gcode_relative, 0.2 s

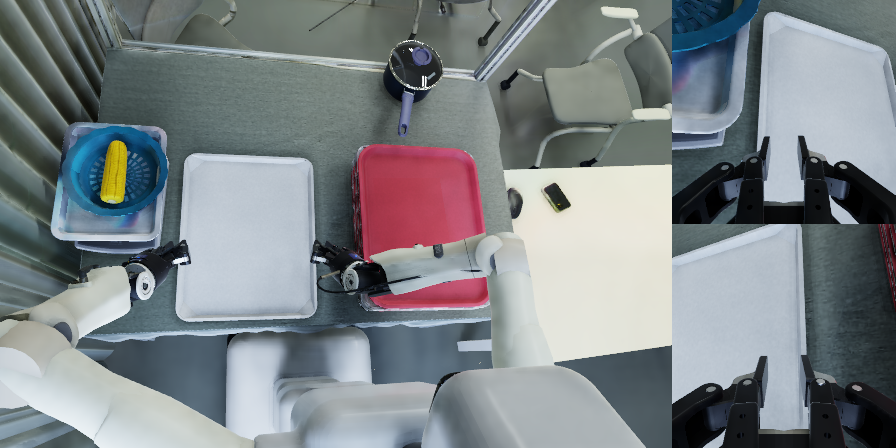R 399 18 114, 58 28 -77, -1 -94 -35, 29. L 401 358 113, 58 -29 -76, -1 -94 35, 30. Camera 151 201 1140, 28 -20 -94, -5 -98 19

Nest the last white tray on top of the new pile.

T1 G91 G1 X-0.9 Y3.2 Z-15.9 A0.0 B0.0 C0.0 S30.1
T2 G91 G1 X-1.2 Y3.7 Z-16.3 A0.1 B0.2 C-0.1 S30.3
